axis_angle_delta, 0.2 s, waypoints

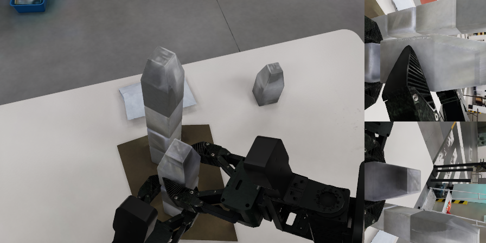R 447 -4 212, 64 64 -42, 70 -71 0, 49. L 445 -18 125, 65 -63 -43, -70 -71 0, 48. Camera 232 42 745, 48 -14 -87, -27 -96 0

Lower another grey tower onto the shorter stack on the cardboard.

right position: -0.1 0.1 -0.8; rotation: 0.18 0.35 -0.92 0.3; gripper: 6.6
left position: 0.0 0.0 0.1; rotation: 0.13 -0.19 0.97 0.4; gripper: 3.8
